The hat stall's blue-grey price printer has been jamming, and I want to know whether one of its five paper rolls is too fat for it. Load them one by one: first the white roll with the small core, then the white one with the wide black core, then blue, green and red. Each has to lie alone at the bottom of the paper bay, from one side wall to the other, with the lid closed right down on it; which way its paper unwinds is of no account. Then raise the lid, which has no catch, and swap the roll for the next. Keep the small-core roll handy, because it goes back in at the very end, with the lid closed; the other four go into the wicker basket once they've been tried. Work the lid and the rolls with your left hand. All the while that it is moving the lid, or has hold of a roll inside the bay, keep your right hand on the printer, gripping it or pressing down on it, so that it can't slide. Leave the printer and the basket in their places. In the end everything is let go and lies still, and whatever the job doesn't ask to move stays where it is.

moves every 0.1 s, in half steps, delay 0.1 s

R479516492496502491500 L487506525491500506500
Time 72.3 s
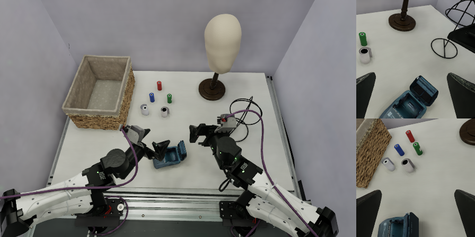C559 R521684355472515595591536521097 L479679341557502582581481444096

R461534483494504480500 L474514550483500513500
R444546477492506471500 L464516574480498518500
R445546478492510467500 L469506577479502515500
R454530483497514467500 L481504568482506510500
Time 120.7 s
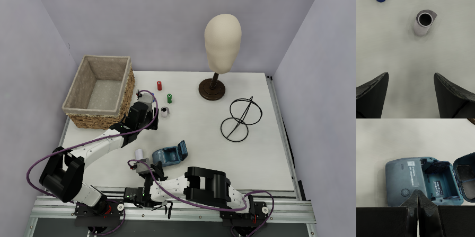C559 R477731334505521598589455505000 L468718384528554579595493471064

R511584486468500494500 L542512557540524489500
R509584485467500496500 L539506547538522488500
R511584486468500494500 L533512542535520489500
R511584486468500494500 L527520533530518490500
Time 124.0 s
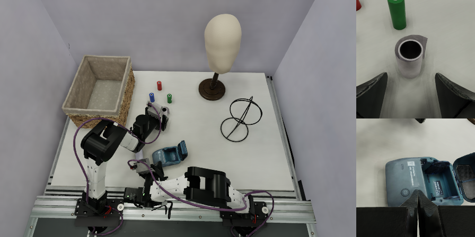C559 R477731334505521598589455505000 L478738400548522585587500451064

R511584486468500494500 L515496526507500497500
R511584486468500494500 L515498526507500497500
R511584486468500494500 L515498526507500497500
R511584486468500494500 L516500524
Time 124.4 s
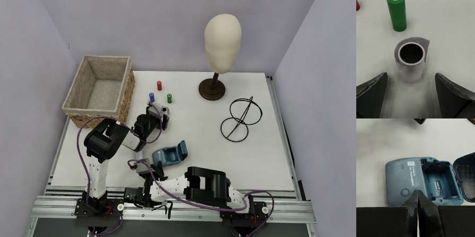C559 R477731334505521598589455505000 L479740402548521585587500451064

R511584486467500496500 L513496520
R511584486467500496500 L513492517
R511584486468500494500 L509488515
R509584485468500494500 L509488512
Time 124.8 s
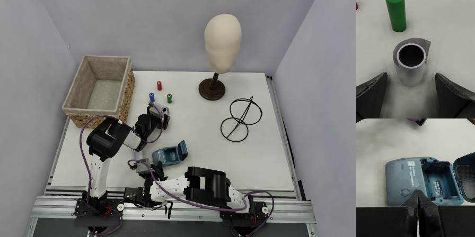C559 R477731334505521598589455505000 L480741403548521585587500451064

R509584485468500494500 L509488512
R511584486468500494500 L509490512
R511584486468500494500 L507490511
R511584486467500496500 L506496506
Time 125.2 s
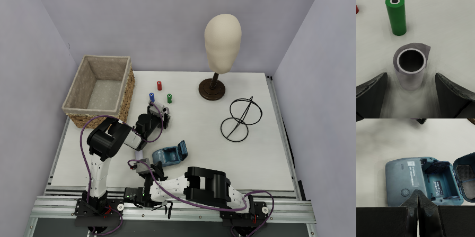C559 R477731334505521598589455505000 L480740404549519585587500451064

R511584486468500494500
R511584486468500494500
R511584486468500494500
R511584486468500494500
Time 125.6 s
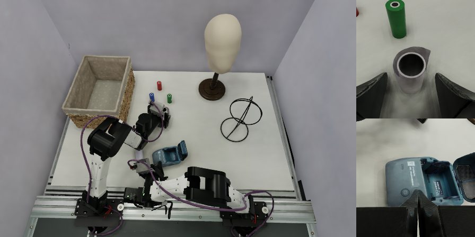C559 R477731334505521598589455505000 L480740404549519585587500451064

R511584486467500496500
R511584486468500494500 L500498500500500500460
R511584486468500494500 L500498500500500500460
R509584485468500494500 L500498500500500500460
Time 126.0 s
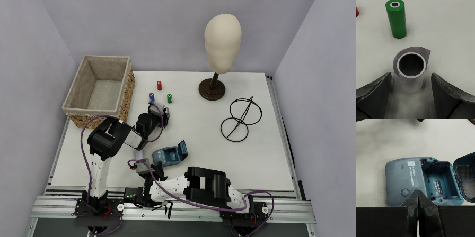C559 R477731334505521598589455505000 L481740404549519585587500450027

R511584486468500494500 L500500500499500502483
R511584486468500494500 L500502500499500502484
R511584486468500494500 L500500500499500502484
R511584486468500494500
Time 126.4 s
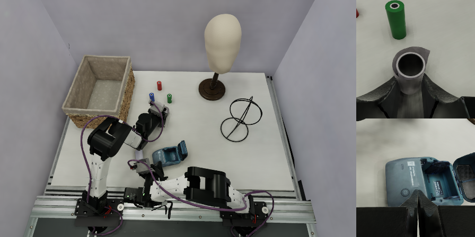C559 R477731334505521598589455505000 L481739404549519585587500450026

R511584486468500494500 L499466497
R511584486468500494500 L498428499
R509584485467500496500 L501414491487498499490
R511584486468500494500 L502404485478496498490
R511584486468500494500 L505424465464492497490
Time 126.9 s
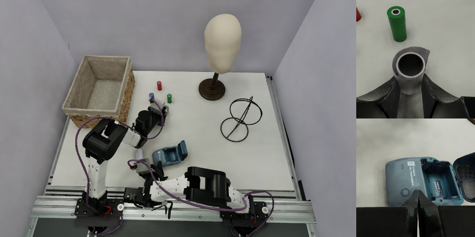C559 R477731334505521598589455505000 L481731404548522585587500451026

R511584486468500494500 L503460445450490497490
R509584485468500494500 L503496419439488500490
R509584485467500496500 L502512405433486501490
R511584486468500494500 L498514400433484501490
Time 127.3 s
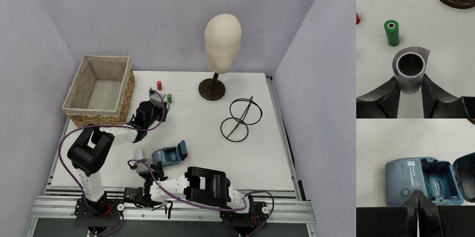C559 R477731334505521598589455505000 L483723399547535581588491453026

R511584486468500494500 L496506399434482500490
R511584486468500494500 L494500403436482501490
R511584486468500494500 L492498403436480501490
R511584486468500494500 L492496403436480501490
